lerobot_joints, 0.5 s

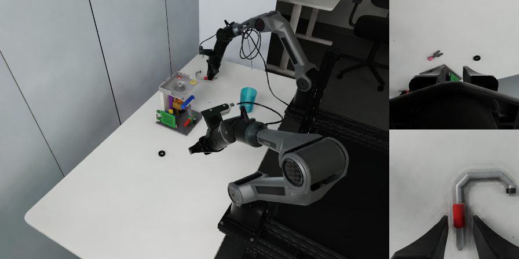R joints -14 137 -97 19 46 -60, 481 -384 22, 20 19 -96, 53 -85 -6, 32. L joints -31 53 -17 2 24 -3, 184 188 177, 49 -30 -82, 52 85 1, 27. Camera -106 758 851, 37 -63 -69, -86 -51 0
{"right_j1.pos": -14.5, "right_j2.pos": 137.2, "right_j3.pos": -97.0, "right_j4.pos": 19.3, "right_j5.pos": 46.3, "right_j6.pos": -60.0, "right_grip.pos": 33, "left_j1.pos": -31.0, "left_j2.pos": 52.6, "left_j3.pos": -17.1, "left_j4.pos": 2.1, "left_j5.pos": 24.0, "left_j6.pos": -3.1, "left_grip.pos": 27}

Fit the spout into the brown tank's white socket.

{"right_j1.pos": -14.0, "right_j2.pos": 137.7, "right_j3.pos": -97.3, "right_j4.pos": 18.8, "right_j5.pos": 45.9, "right_j6.pos": -59.3, "right_grip.pos": 0, "left_j1.pos": -31.0, "left_j2.pos": 52.6, "left_j3.pos": -17.1, "left_j4.pos": 2.1, "left_j5.pos": 24.0, "left_j6.pos": -3.1, "left_grip.pos": 26}
